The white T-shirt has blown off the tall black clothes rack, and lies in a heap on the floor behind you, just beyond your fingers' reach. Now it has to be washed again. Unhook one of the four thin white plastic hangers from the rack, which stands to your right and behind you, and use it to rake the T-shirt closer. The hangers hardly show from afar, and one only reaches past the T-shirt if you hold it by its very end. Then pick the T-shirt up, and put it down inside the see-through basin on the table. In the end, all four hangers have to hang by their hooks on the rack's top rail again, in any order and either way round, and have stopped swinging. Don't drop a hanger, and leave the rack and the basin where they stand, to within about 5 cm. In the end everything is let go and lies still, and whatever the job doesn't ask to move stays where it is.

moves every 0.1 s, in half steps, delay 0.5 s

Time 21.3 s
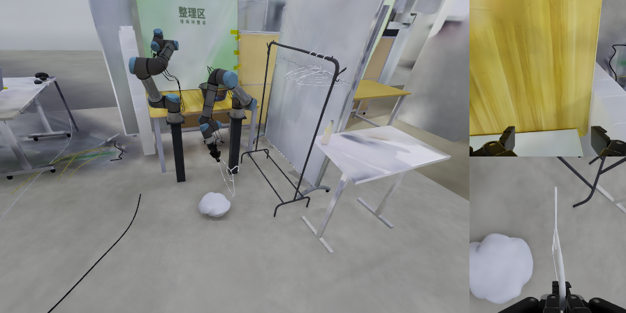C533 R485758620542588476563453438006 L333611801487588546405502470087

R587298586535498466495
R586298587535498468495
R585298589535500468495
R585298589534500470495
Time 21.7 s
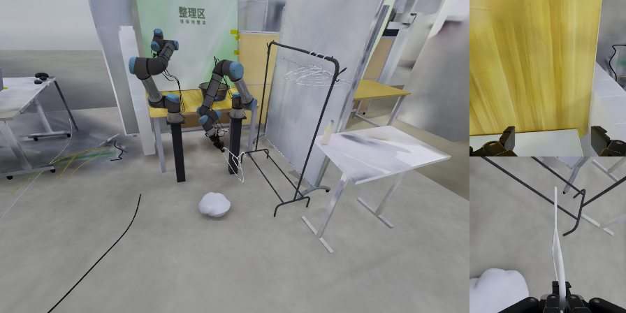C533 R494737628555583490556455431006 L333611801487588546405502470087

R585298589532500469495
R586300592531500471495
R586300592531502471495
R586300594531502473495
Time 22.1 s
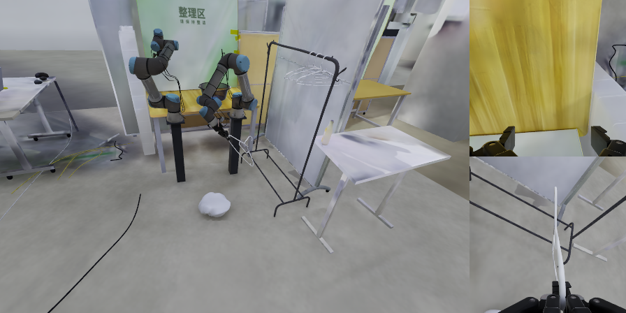C533 R505713639566575503550458424006 L333611801487588546405502470087

R584302593531502473495
R584302593531502473495
R583302595529502472495
R583302595529502472495
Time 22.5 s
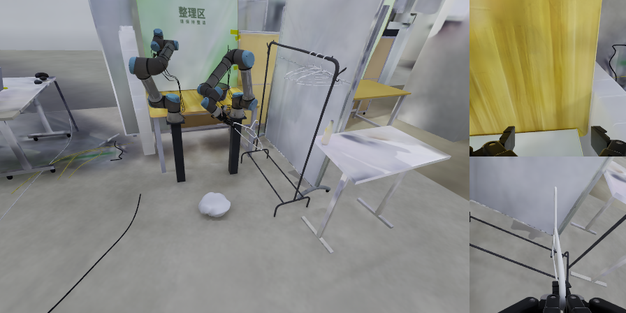C533 R515689649576564512545463419006 L333611801487588546405502470087

R585302596528504474495
R585304596528504474495
R585304596528504474495
R587306596528504474495
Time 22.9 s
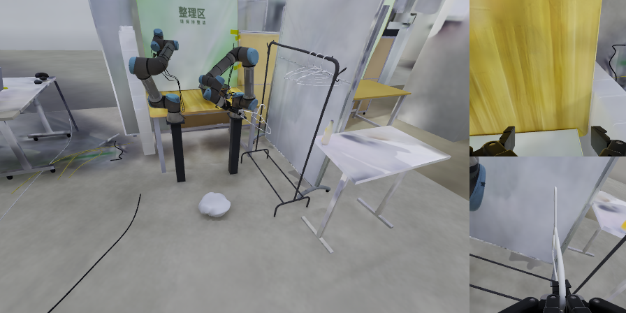C533 R525665661583553519540469414006 L333611801487588546405502470087

R586306598528506474495
R586306598528506474495
R588306599528506474495
R591308598528508474495
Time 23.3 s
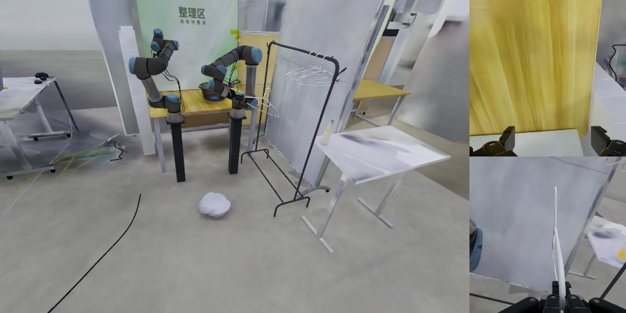C533 R535642672588541524536475410006 L333611801487588546405502470087

R593310598528508474495
R598320594528514474495
R605328592526518473495
R606362573526524475495
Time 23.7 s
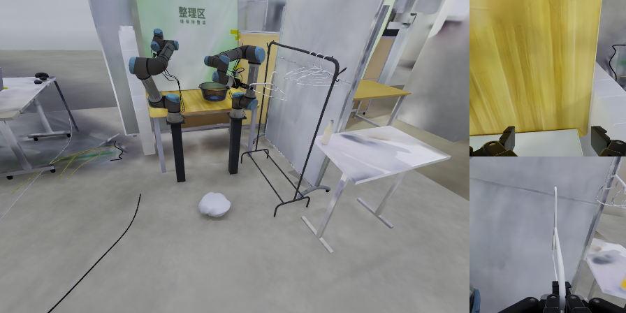C533 R546619684592528526532482407006 L333611801487588546405502470087

R605392558523528478495
R589432538519526483495
R570460523515524486495
R547480512510516491495
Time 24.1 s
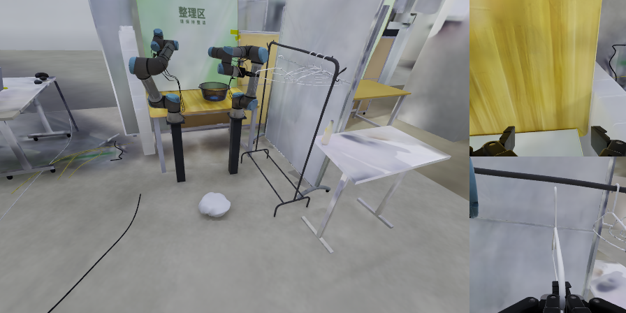C533 R556599694595516526528489405006 L333611801487588546405502470087

R526492505506510494495
R514496503503506497495
R506498500
hold
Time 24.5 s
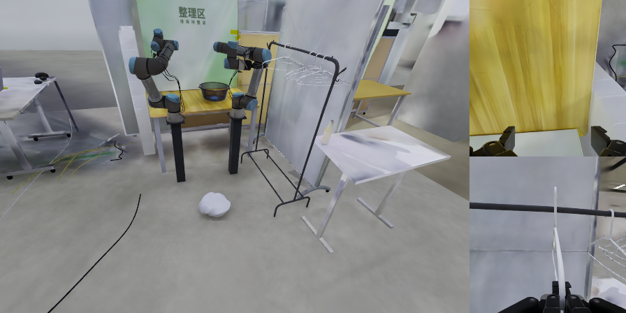C533 R568582703598504517517497402006 L333611801487588546405502470087

hold
hold
hold
hold
